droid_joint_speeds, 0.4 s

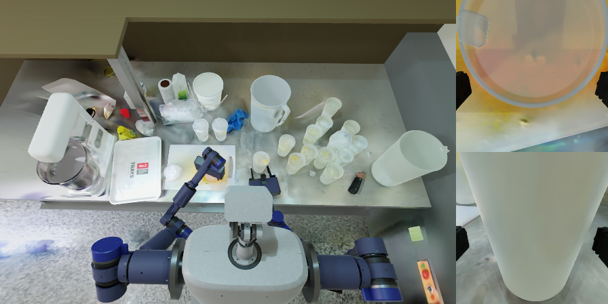R joints -76 81 46 -103 -80 35 82, 488 -113 46, 98 18 -8, 18 -98 0, 82. L joints 29 110 -57 -74 -7 116 -18, 455 149 31, -1 1 -100, -38 -93 0, 82. Camera -3 37 1286, 43 2 -90, 2 -100 -1

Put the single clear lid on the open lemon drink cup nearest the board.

[0.02, 0.01, 0.01, 0.02, 0.02, -0.01, -0.01, 0.00, -0.03, 0.00, -0.01, 0.05, -0.01, -0.03, 0.00, 0.00]
